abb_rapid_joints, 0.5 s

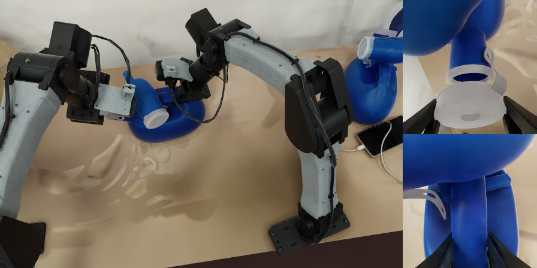R joints 13 119 97 -54 -38 -66, 414 -106 116, 5 65 -76, 99 -10 -2, 31. L joints -29 121 121 -70 1 88, 417 69 180, 28 -19 -94, -84 44 -34, 62. Camera 3 1 803, 38 -17 -91, -36 -93 3
T_ROB_R: MoveAbsJ [13.0,119.0,97.1,-53.6,-38.3,-65.7], vmax, fine, tool0;
T_ROB_R: g_MoveTo 31.2;
T_ROB_L: MoveAbsJ [-29.4,120.9,120.7,-70.3,1.5,88.2], vmax, fine, tool0;
T_ROB_L: g_MoveTo 61.8;

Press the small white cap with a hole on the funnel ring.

T_ROB_R: g_MoveTo 0.0;
T_ROB_L: MoveAbsJ [-30.4,123.8,119.8,-67.7,0.4,86.3], vmax, fine, tool0;
T_ROB_L: g_MoveTo 20.8;
